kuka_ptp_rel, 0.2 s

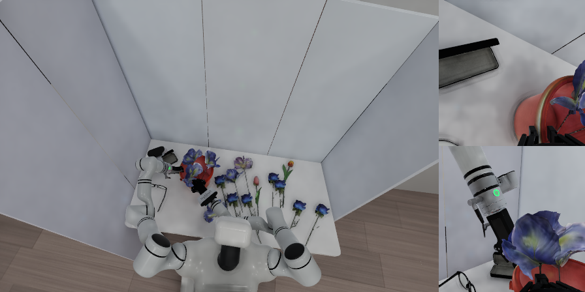R joints 53 126 -161 -61 -56 42 112, 413 188 187, 72 66 -21, 68 -73 7, 0. L joints -40 -98 67 60 134 85 -189, 473 270 157, 35 -31 -89, 16 -91 38, 21. Camera -92 32 1361, 53 2 -85, 5 -100 1

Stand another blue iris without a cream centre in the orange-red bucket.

R: PTP_REL {A1 -0.08, A2 0.05, A3 -0.07, A4 0.08, A5 0.03, A6 0.00, A7 0.06}
L: GRIP(0.0)
